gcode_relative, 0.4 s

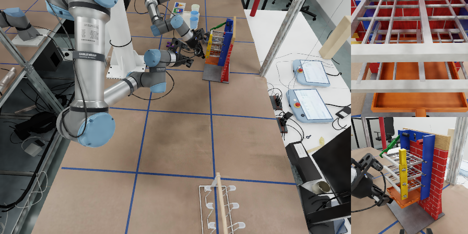R 440 -236 276, 58 65 -50, 74 -67 0, 32. L 546 19 113, 64 -8 -76, -13 -99 -1, 14. Camera 403 -1124 972, -2 58 -82, 100 6 1

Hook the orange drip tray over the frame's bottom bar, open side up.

T1 G91 G1 X0.0 Y0.0 Z0.0 A0.0 B0.0 C0.0 S32.0
T2 G91 G1 X0.5 Y0.1 Z-1.9 A0.0 B0.0 C0.0 S25.2
